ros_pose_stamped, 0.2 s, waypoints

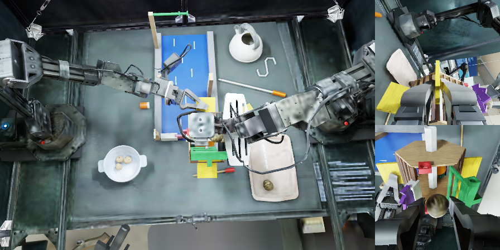R -128 -50 305, 15 37 -92, -99 4 -15, 31. L -17 -30 220, -31 -95 -8, -28 1 96, 6. Camera -316 27 970, 32 -1 -95, -6 -100 -1
right_pose: {position: {x: -0.1279, y: -0.0503, z: 0.3047}, orientation: {x: -0.687, y: 0.697, z: 0.079, w: 0.188}}
right_gripper: {position: 0.0308}
left_pose: {position: {x: -0.0165, y: -0.0295, z: 0.2197}, orientation: {x: 0.704, y: -0.214, z: -0.016, w: 0.676}}
left_gripper: {position: 0.0060}

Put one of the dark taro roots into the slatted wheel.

right_pose: {position: {x: -0.1298, y: -0.0387, z: 0.3088}, orientation: {x: -0.686, y: 0.695, z: 0.094, w: 0.192}}
right_gripper: {position: 0.0198}
left_pose: {position: {x: -0.0166, y: -0.0293, z: 0.2195}, orientation: {x: 0.705, y: -0.214, z: -0.016, w: 0.676}}
left_gripper: {position: 0.0000}
